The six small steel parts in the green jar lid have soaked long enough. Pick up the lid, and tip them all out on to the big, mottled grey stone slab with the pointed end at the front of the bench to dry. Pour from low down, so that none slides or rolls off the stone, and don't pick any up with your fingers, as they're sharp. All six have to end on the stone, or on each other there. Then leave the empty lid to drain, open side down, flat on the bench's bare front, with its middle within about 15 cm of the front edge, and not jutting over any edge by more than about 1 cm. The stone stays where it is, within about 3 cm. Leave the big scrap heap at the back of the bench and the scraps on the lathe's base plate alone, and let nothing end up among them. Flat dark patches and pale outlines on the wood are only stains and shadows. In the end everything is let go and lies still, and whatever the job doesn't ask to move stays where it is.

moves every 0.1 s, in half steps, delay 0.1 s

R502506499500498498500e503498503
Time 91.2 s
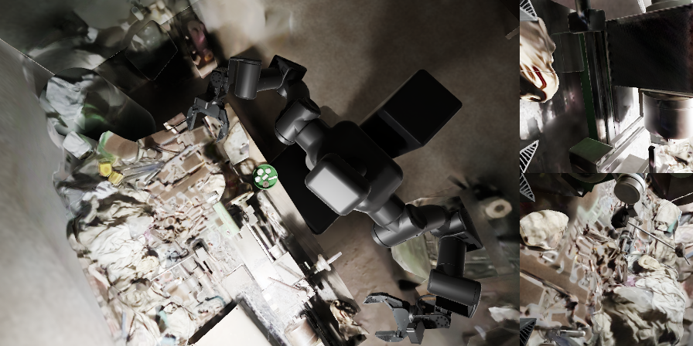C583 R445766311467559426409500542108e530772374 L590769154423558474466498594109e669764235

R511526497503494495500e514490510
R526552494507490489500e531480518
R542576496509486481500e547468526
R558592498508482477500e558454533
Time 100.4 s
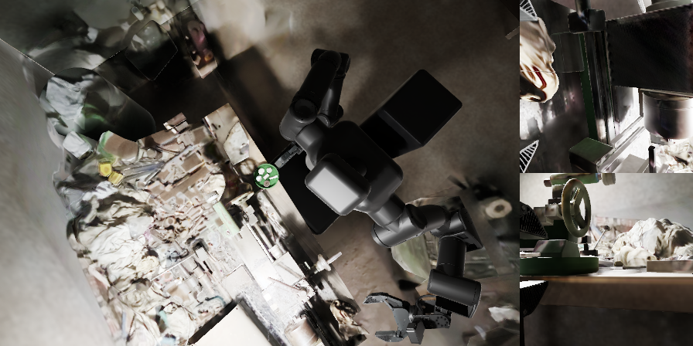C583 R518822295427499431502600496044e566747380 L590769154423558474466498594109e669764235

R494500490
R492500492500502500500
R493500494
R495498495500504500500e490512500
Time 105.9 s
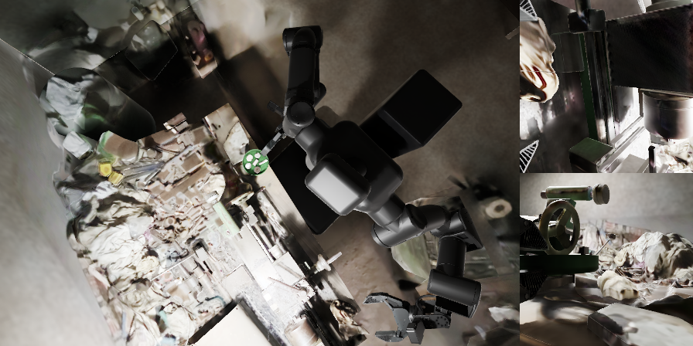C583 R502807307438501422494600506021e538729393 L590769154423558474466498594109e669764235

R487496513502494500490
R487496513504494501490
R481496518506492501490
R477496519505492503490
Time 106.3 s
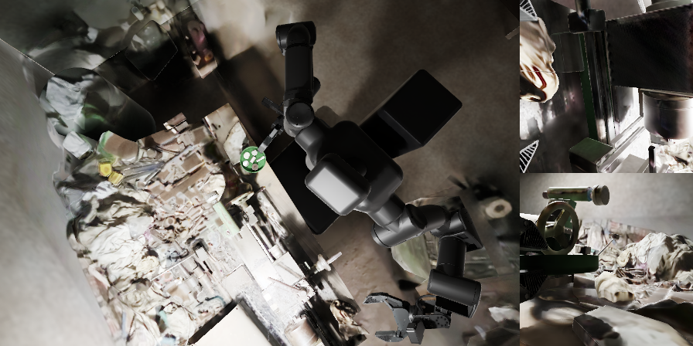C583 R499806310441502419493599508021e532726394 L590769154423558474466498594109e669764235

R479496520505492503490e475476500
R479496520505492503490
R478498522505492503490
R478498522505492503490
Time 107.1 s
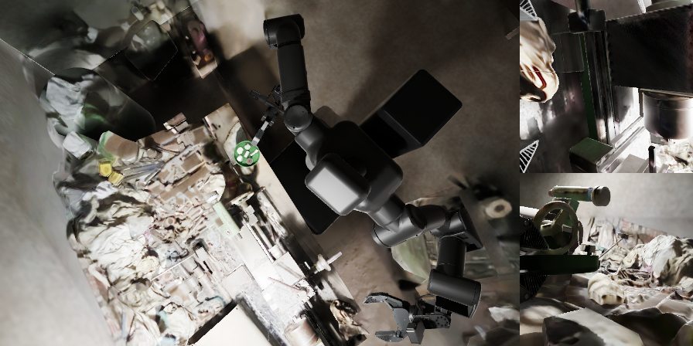C583 R491804316450505414487598513021e521718394 L590769154423558474466498594109e669764235

R476500521505492503490
R476498521507492504490
R476498521507492504490
R479500520505492503490
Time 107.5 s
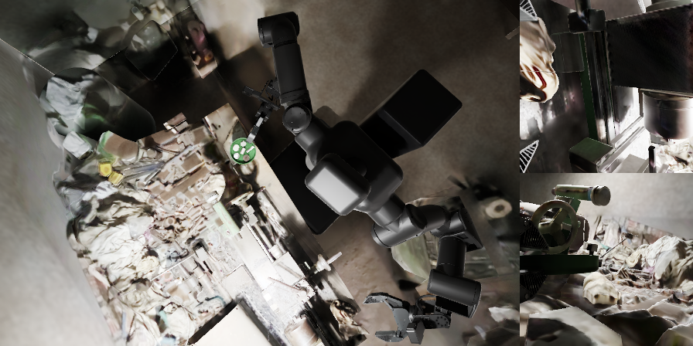C583 R487803320455506411484597515021e517714393 L590769154423558474466498594109e669764235

R477500519505492503490
R474500521508492502490
R474500521507492504490
R474500521505492503490
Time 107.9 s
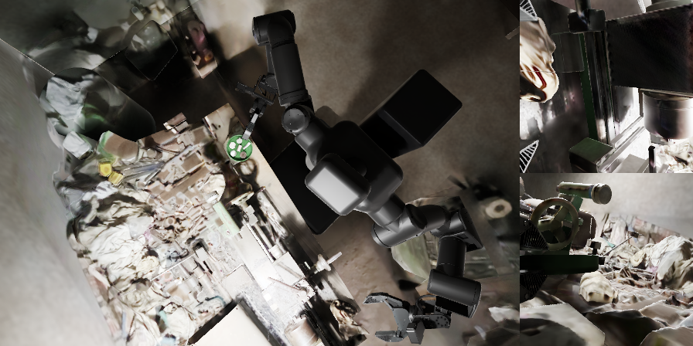C583 R482802323461509408480596518021e513710391 L590769154423558474466498594109e669764235

R474500521505492503490
R474500521507492504490
R477500519505492503490
R477500517505492503490
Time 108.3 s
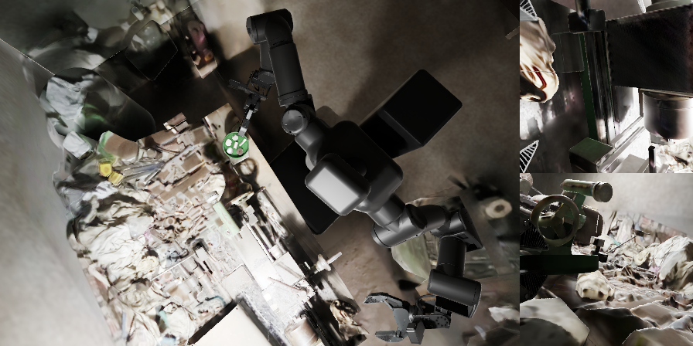C583 R477802327467511406477595520021e510708390 L590769154423558474466498594109e669764235

R478500515507492504490
R478500515505492503490
R480500514505494503490
R481502512505494503490
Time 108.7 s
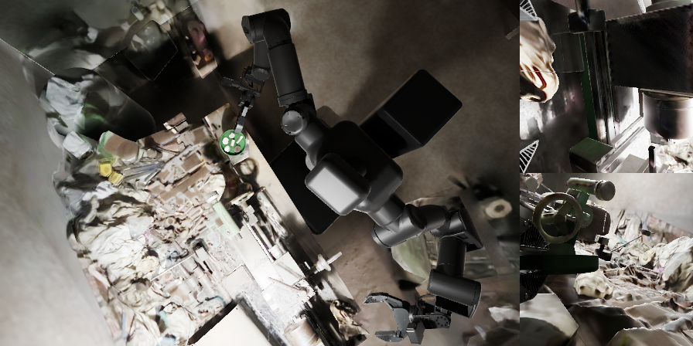C583 R474802329471513405474594521021e508707390 L590769154423558474466498594109e669764235

R483502512505494503490
R485500513503494503490
R487500511503496503490
R487502509504496501490
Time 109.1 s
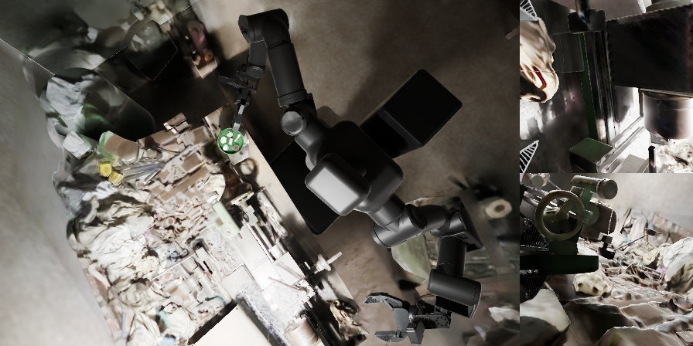C583 R471802331475515404471593522021e507706389 L590769154423558474466498594109e669764235

R490502506
R490500506503496503490e504500501
R490500506503496503490
R486500509503498503490
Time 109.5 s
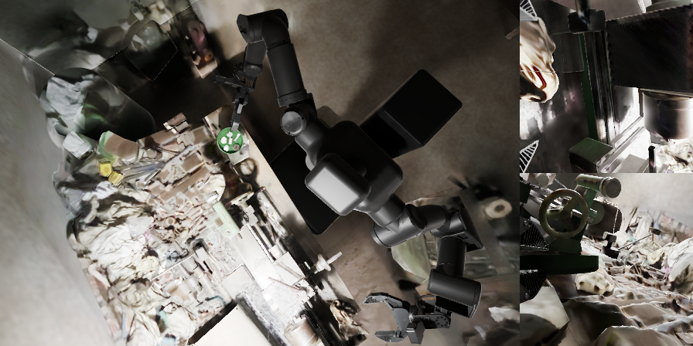C583 R470802332479517404470592523021e507706389 L590769154423558474466498594109e669764235

R488500507503496503490
R490500508
R490500506503498503490
R493502504504498501490
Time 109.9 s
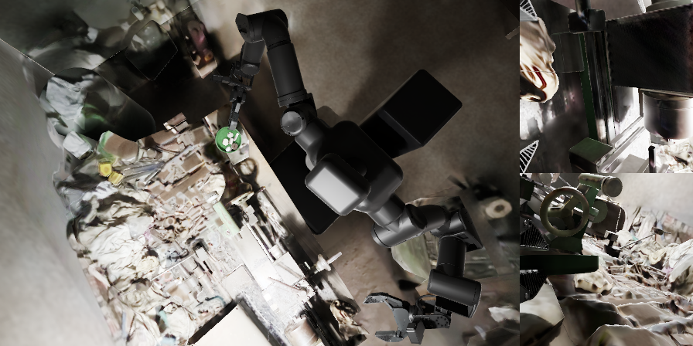C583 R468802333481518404467591524021e506706389 L590769154423558474466498594109e669764235

R492502506504498501490
R492502506502498500490
R492502506501496502490
R493500504
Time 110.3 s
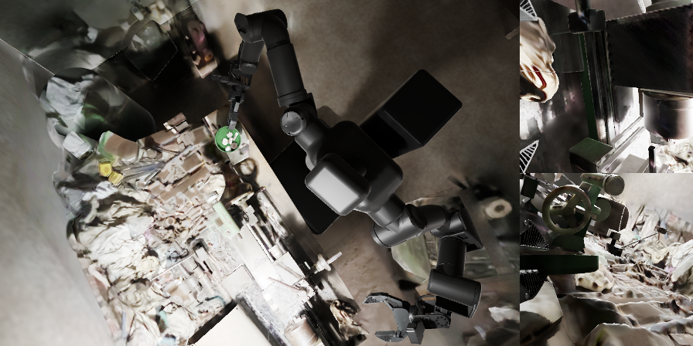C583 R468802333483519403466591524021e506706388 L590769154423558474466498594109e669764235

R493500504504498501490
R493500504
R492500506503498503490
R492500506
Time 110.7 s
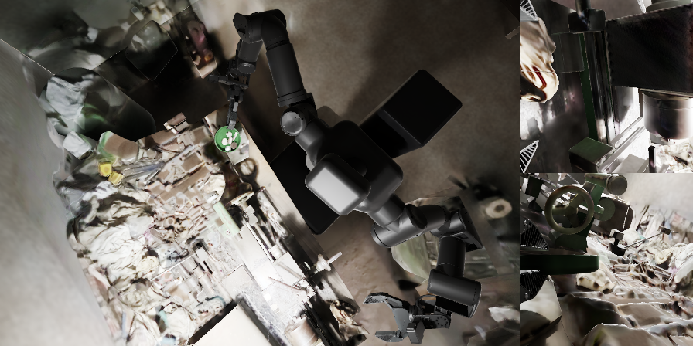C583 R467802333485521403465590525021e505706388 L590769154423558474466498594109e669764235

R490500506501498502490
R492500506
R495502503
R497502503
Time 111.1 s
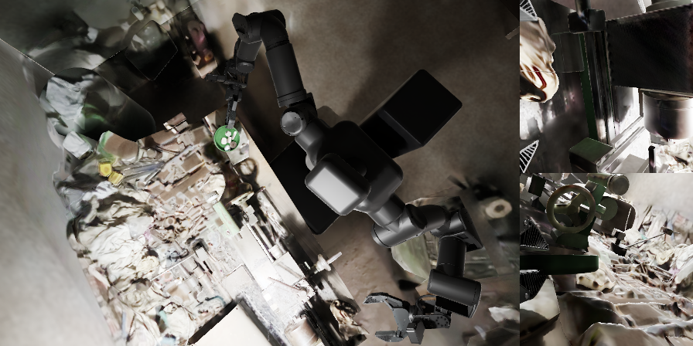C583 R466802334486521403463590525021e505706388 L590769154423558474466498594109e669764235

R497502503
R497500503
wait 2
R493498502510494511490
R487498501519488523490
R488494499520486529490
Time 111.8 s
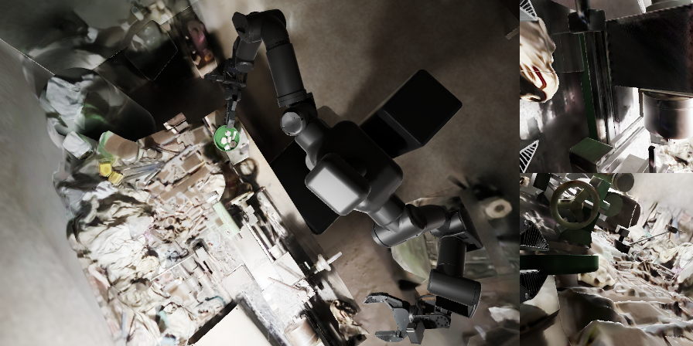C583 R465802335488526404458586528021e505705388 L590769154423558474466498594109e669764235

R493492496518486529490
R495494497518486529490
R495496495516486528490
R496496493513486530490
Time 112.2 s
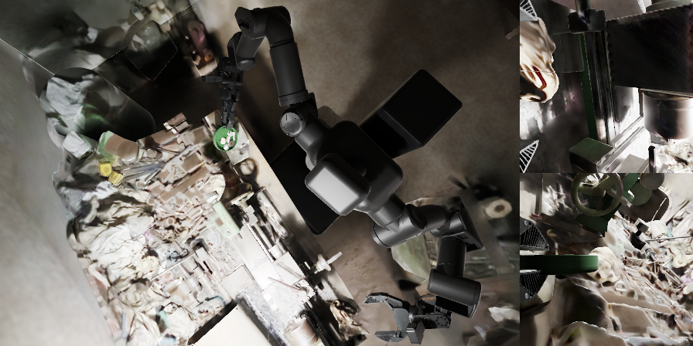C583 R464802334492537407437570533021e508701388 L590769154423558474466498594109e669764235

R498498493513486530490
R498500493513488530490
R500500492511488531490
R502500492511486531490
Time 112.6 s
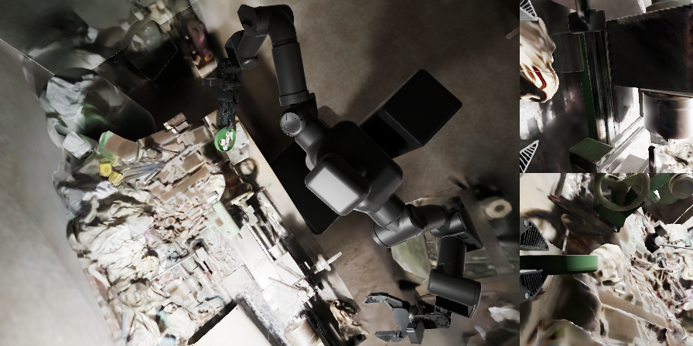C583 R463802333492545411420551532021e510700388 L590769154423558474466498594109e669764235

R502504492511486531490
R502502492509488533490
R503500495507488532490e524512510
R507500498507488532490
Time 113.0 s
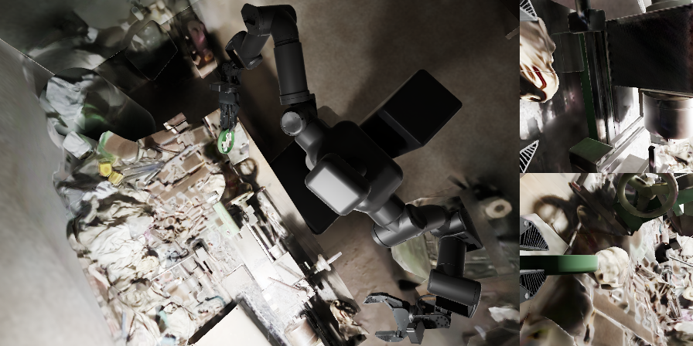C583 R465803332491549414408528526021e513701389 L590769154423558474466498594109e669764235

R507500496507488532490
R512500495507488532490
R511496497505488530490
R509496498502492525490
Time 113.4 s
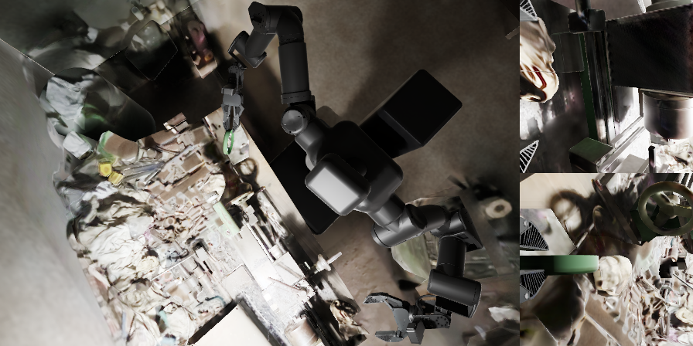C583 R467804331488552415401504517021e518703391 L590769154423558474466498594109e669764235

R507496498503496523490
R509496498501500521490
R509494496499502520490
R512496495499502520490
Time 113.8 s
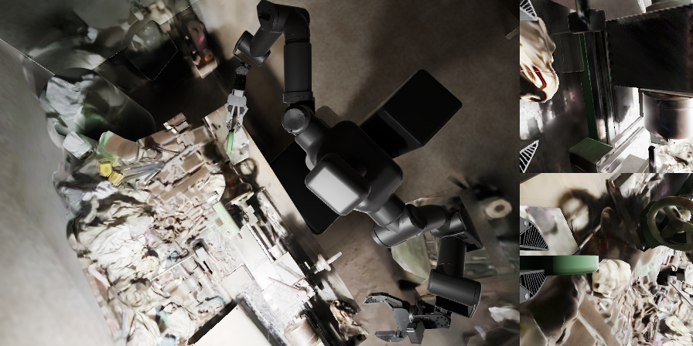C583 R470804331483552416402488513021e524706392 L590769154423558474466498594109e669764235

R512496493501502521490
R512496493502502519490
R510496494500502518490
R512498495500502518490
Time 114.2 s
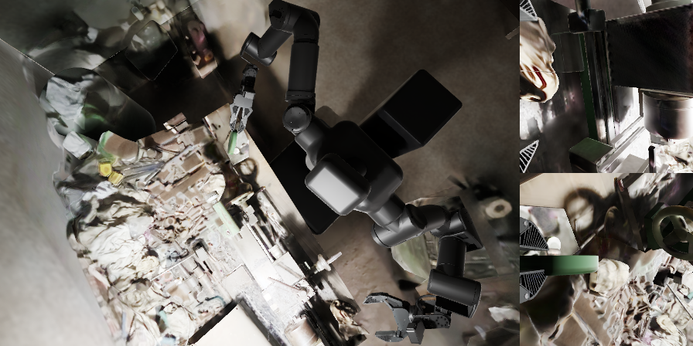C583 R473804330474550417405472513021e534709393 L590769154423558474466498594109e669764235

R511500497500502518490
R511500497502502519490
R509500496501502521490
R509500496499502520490
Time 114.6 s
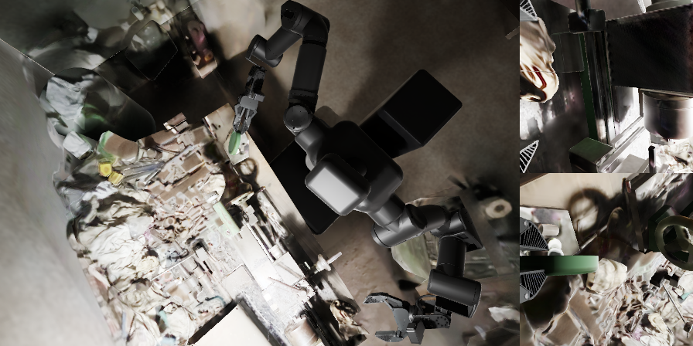C583 R475805330468548418409461512021e541713393 L590769154423558474466498594109e669764235

R510500494500502518490
R509504498502502519490
R507502498502502519490
R505500497499502520490
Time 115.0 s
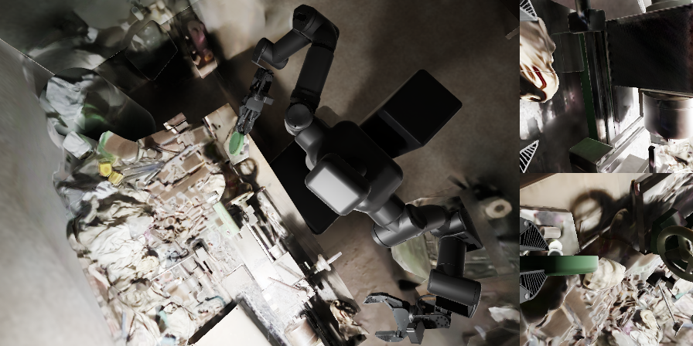C583 R478805329462544419415449512021e551718391 L590769154423558474466498594109e669764235

R504500499501502521490
R502500499501506521490
R503496497501508523490
R506494491504512528490
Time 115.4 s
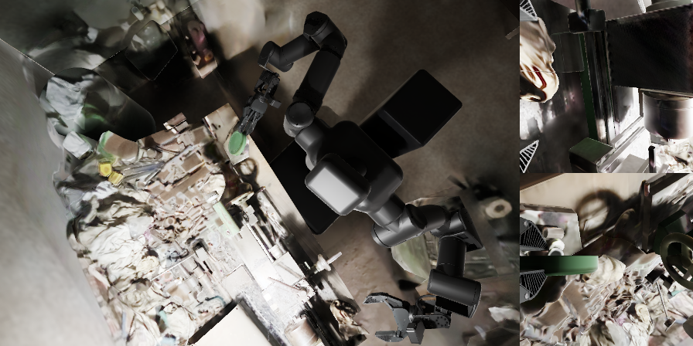C583 R480806329453539421425435512021e562725387 L590769154423558474466498594109e669764235

R509492488505518532490e569516461
R510472484505522532490e570492457
R519458480506520528490
R526452467512510526490
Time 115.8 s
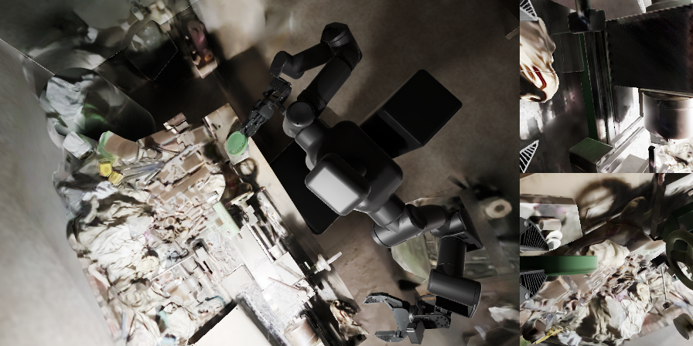C583 R482803327437531429441421517021e573726381 L590769154423558474466498594109e669764235

R528454453522500522490e513408491
R523470466514496510490e495430503
R514490485
hold
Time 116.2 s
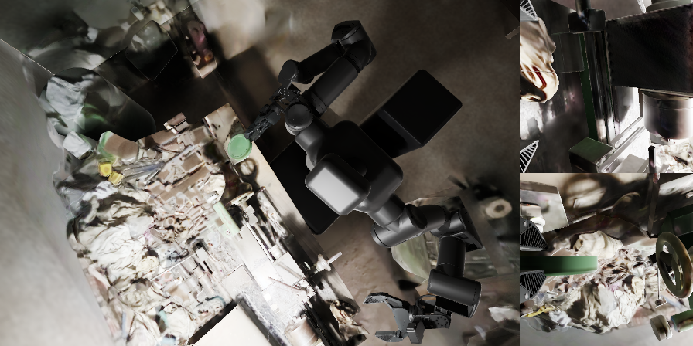C583 R486797321432531433452413509021e579715376 L590769154423558474466498594109e669764235

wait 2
R507498487503498503490
R513496479505498505490
R514494475504500507490e496476501
R516496475507498506490e491472504
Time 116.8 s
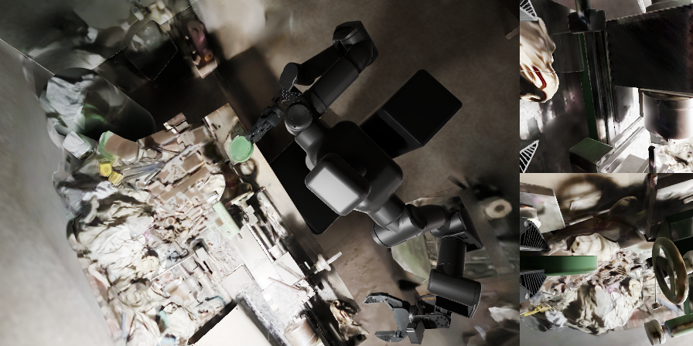C583 R487796318432530433454411506021e580714375 L590769154423558474466498594109e669764235

R519498472507496504490
R517496473507498506490
R511496480503500505490e486480507
R513500480503500505490e480480514
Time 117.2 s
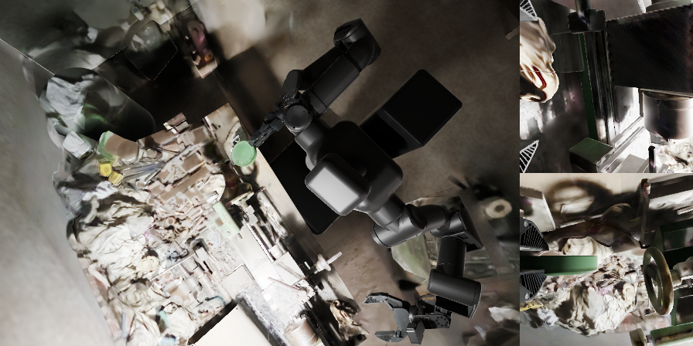C583 R490796313432531434458409501021e580710375 L590769154423558474466498594109e669764235

R518506476507498504490
R517504473507498504490
R514504477507500506490e490494506
R512504476505500505490e480492514
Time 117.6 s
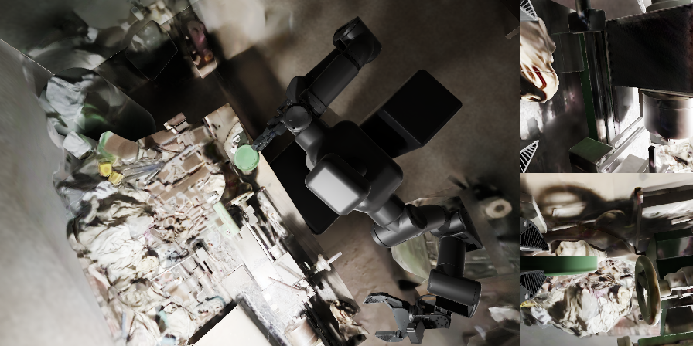C583 R493797309431532435463407494021e579708375 L590769154423558474466498594109e669764235

R520506470505498503490
R514504477505498505490
R509506480505500505490e485504513
R510510478507500506490e477508519
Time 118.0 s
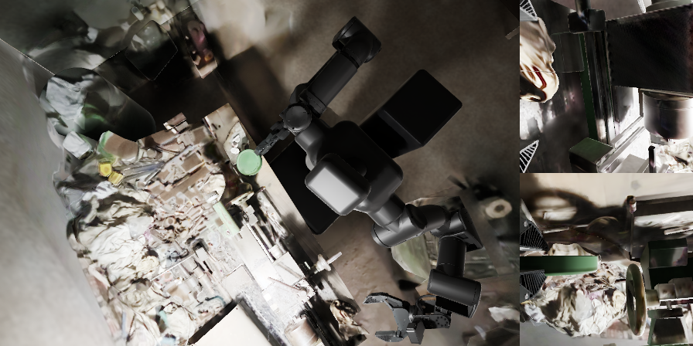C583 R496799305431533436465407490021e579709376 L590769154423558474466498594109e669764235

R517510471507498506490
R514512475507500506490
R510512476507500506490e491522510
R509510480507500506490e476520521
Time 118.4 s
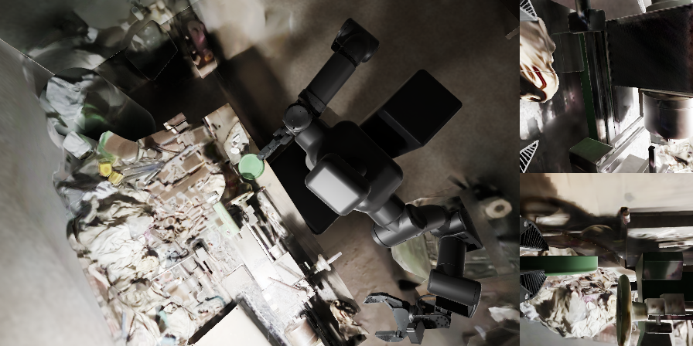C583 R498802300429534438471406482021e578712377 L590769154423558474466498594109e669764235

R511514478
R509520481
R508526485e477538519
R507526487e465540526
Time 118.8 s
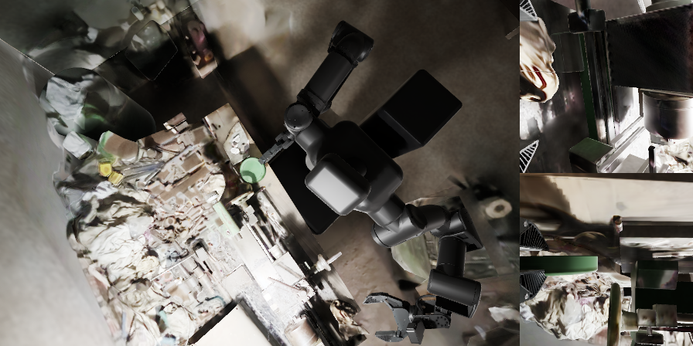C583 R500805297429534438472406481021e575716379 L590769154423558474466498594109e669764235

R510526486
R504528493
R500526498e472532516
R500524500e465530518
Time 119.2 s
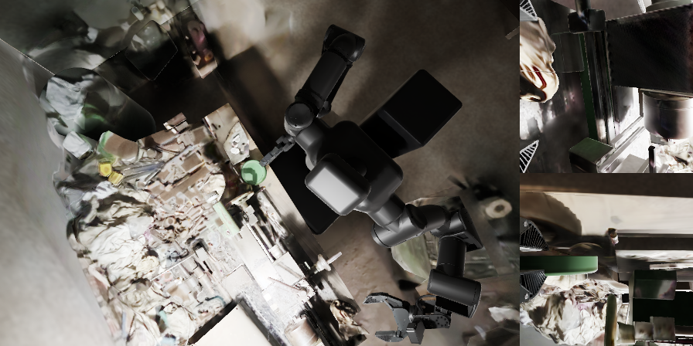C583 R501810295429534438472406481021e571722383 L590769154423558474466498594109e669764235

R503518495
R502514499
R500510500498500500514
R500508500498500500506e479512509
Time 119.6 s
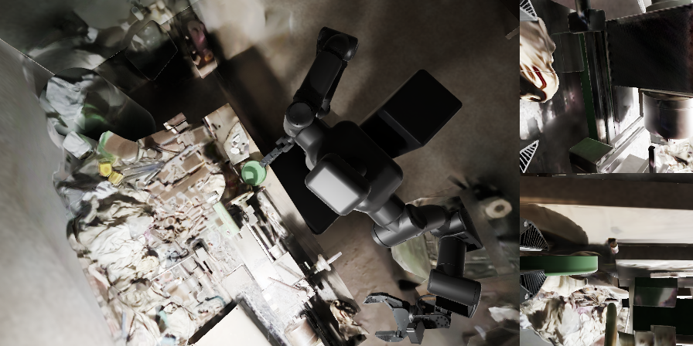C583 R501813295429534438472406481021e567727385 L590769154423558474466498594109e669764235

R500510500500500500514e477514511
R504514499500498500509
R504514499500500500515
R502512500500500500511
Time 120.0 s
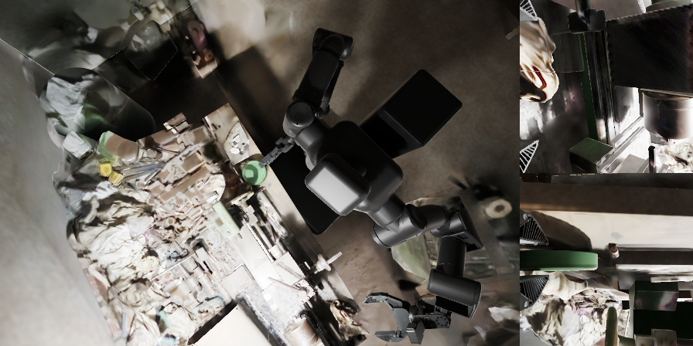C583 R501815295429533437472406482035e564729386 L590769154423558474466498594109e669764235

R509506506500500500507
R515504514
R516504512e488494507
R516506512e488496507
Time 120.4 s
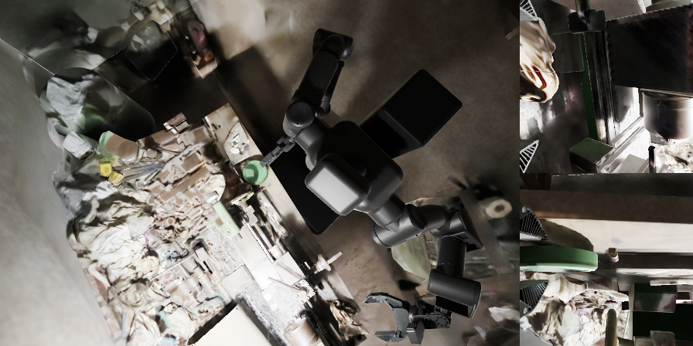C583 R503816297429533438472406481043e564729386 L590769154423558474466498594109e669764235

R516504510
R515506514
R510506511
R510504509500500500505
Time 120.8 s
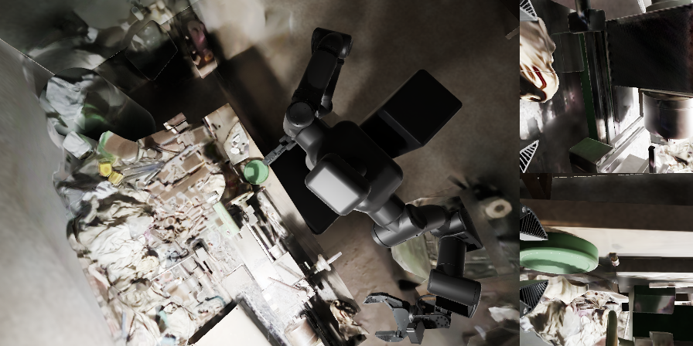C583 R505817298429533437472406481043e563727387 L590769154423558474466498594109e669764235

R510500509500500500505
R512500509
R512500509
R509500506
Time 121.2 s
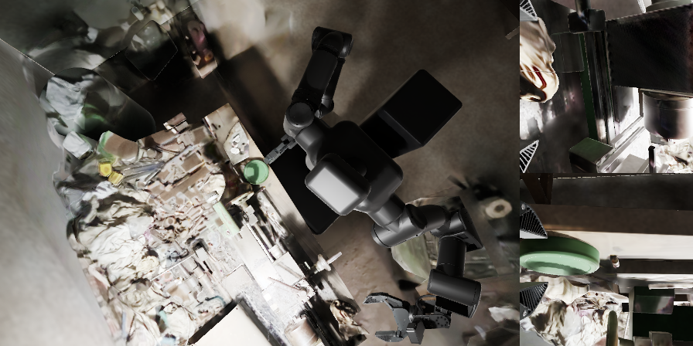C583 R507816300429533437472406482047e563726387 L590769154423558474466498594109e669764235

R515492514500500498512
R523480522500500500512
R517486516500500500509
R507496506
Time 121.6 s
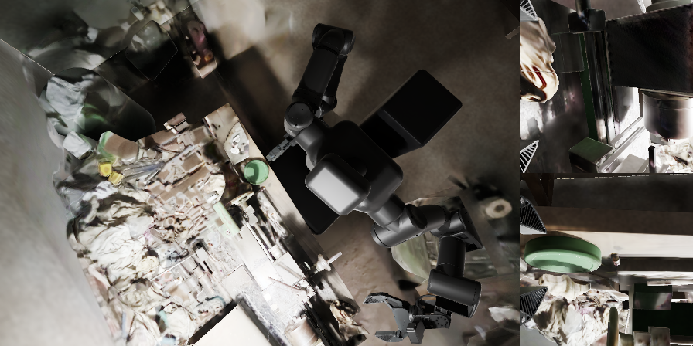C583 R510814302429533437472406482057e563723387 L590769154423558474466498594109e669764235

hold
hold
R509470523504508493519
R518442545510514486519
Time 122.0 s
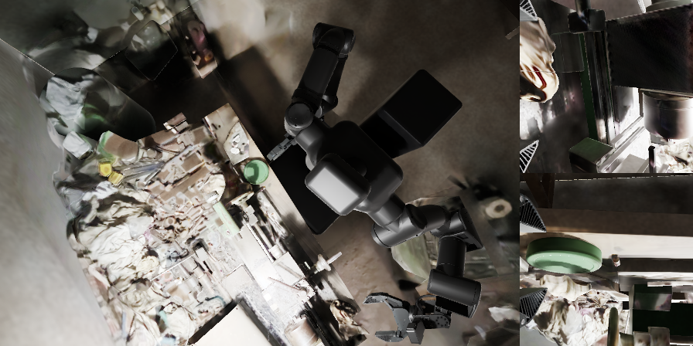C583 R510813304429534438471406481061e563719387 L590769154423558474466498594109e669764235

R512432569512516482529
R501432581513516480520
R498434584515516481528
R499434582515516481520
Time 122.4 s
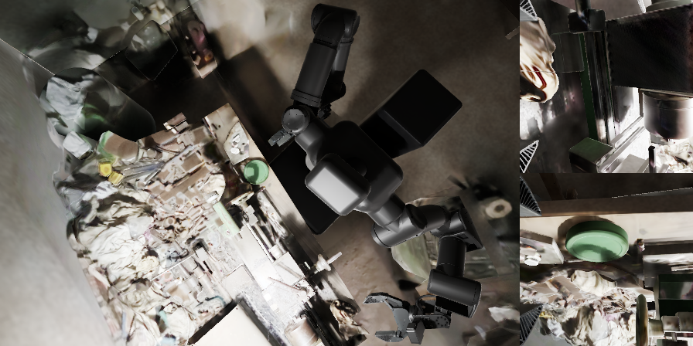C583 R511799317427546450459411479091e557695385 L590769154423558474466498594109e669764235

R500462549509508488513
R504490515503500495505
hold
hold
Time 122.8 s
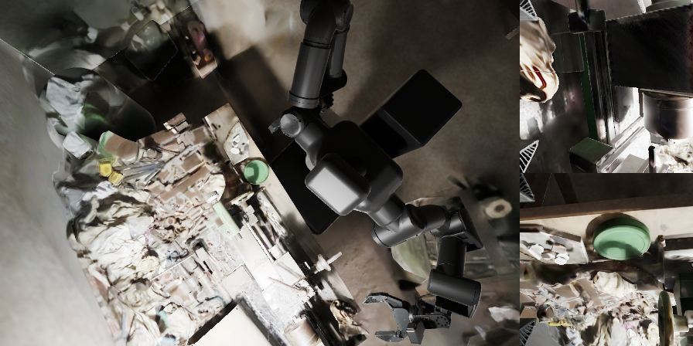C583 R511793325428553456452415477108e548680380 L590769154423558474466498594109e669764235

hold
hold
hold
hold
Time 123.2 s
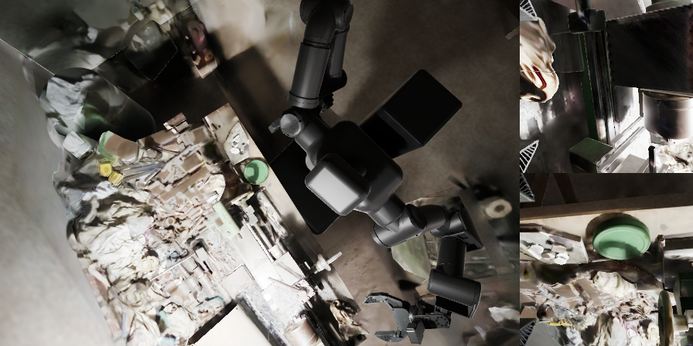C583 R511793325428553456452415477108e548680380 L590769154423558474466498594109e669764235

hold
hold
hold
hold
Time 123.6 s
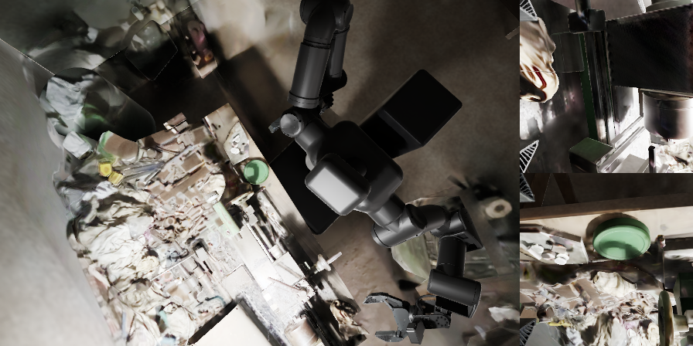C583 R511793325428553456452415477108e548680380 L590769154423558474466498594109e669764235

hold
hold
hold
hold
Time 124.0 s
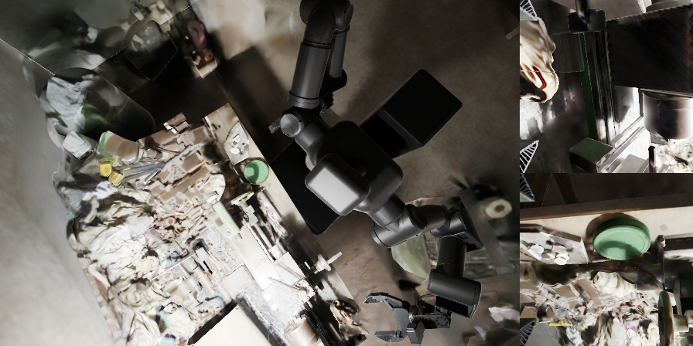C583 R511793325428553456452416477108e548680380 L590769154423558474466498594109e669764235

done
